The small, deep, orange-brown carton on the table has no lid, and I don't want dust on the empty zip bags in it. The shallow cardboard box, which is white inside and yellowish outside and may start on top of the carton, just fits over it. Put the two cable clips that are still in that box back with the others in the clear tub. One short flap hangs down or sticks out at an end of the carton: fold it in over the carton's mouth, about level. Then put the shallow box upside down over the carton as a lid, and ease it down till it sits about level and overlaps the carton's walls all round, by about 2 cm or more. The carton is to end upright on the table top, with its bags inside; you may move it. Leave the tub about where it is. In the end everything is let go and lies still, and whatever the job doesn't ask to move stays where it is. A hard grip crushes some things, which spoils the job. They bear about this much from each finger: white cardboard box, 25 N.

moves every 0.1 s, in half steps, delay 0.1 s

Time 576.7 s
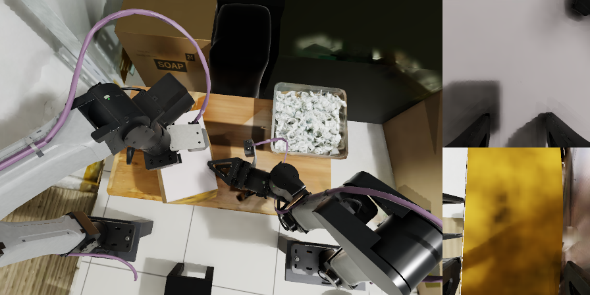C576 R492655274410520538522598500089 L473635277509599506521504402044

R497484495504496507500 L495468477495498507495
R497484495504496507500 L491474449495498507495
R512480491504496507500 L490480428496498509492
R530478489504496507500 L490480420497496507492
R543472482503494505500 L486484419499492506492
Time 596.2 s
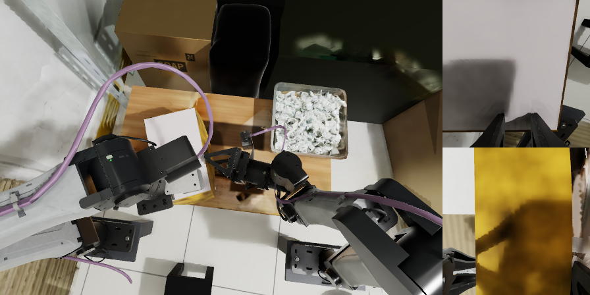C576 R490647276406515531515599498090 L468636255498600505522505403020

R501494506 L544516513501500487500
R501494506 L544516513501500487500
R501494506 L544516513501500487500
R501494506 L543516511501500487500
R501496506 L543516511501500487500
R501494504 L544516513501500487500
R500496502 L544516513503500487500
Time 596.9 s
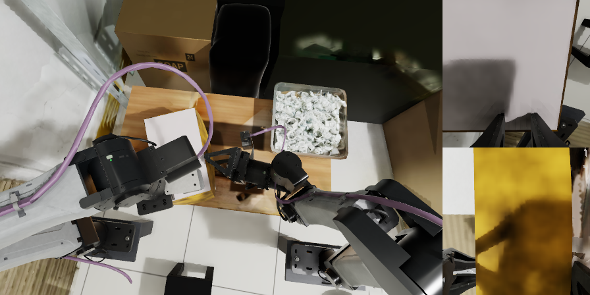C576 R490647276406515531515599498090 L468636255498600505522505403020

R500496502 L544516513503500487500
R500496502 L544516513501500487500
R500496502 L544516513501500487500
R500496502 L544516513503500487500
R500496502 L544516513503500487500
R500496502 L544516513501500487500
R500496502 L544516513501500487500
R500496502 L544516513503500487500
R500496502 L544516513503500487500
R500496502 L544516513501500487500
R500496502 L544516513503500487500
R500496502 L544516513503500487500
L544516513501500487500
L544516513501500487500
L544516513503500487500
L544516513503500487500
L544522513503500487500
L546526512501500487500
L546532512503500487500
L546536512503500487500
L548542514501500487500
L548546514501500487500
L552548513502500489500
L554546515501500487500
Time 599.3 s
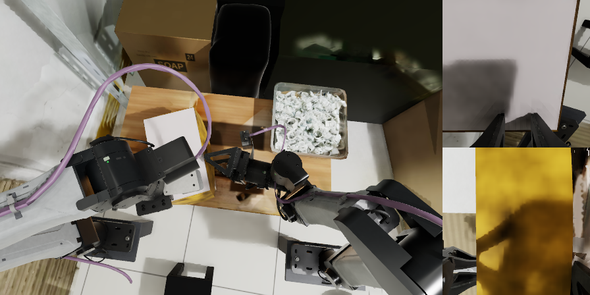C576 R489646276406514530515599499090 L467636255500600506522506403020

L557546516501500487500
L559546516501500487500
L561548517502500489500
L566550518502500489500
L500500500500500500500
hold
L502504500
